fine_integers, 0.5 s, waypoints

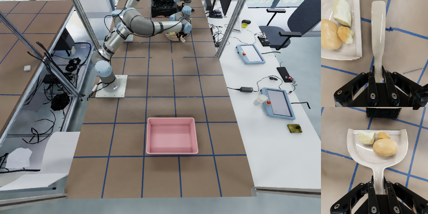R 649 203 63, -4 17 -98, 96 27 1, 30. L 711 502 61, -2 0 -100, -28 96 0, 25. Camera 439 -1131 998, -1 48 -88, 100 0 -1
64943,20328,6320,-18105,-23917,-1681,3031,71101,50170,6074,4355,-30912,-22,2491

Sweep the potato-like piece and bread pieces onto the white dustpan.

64948,20249,6131,-18108,-23921,-1666,0,70906,50812,5676,4414,-31008,33,1
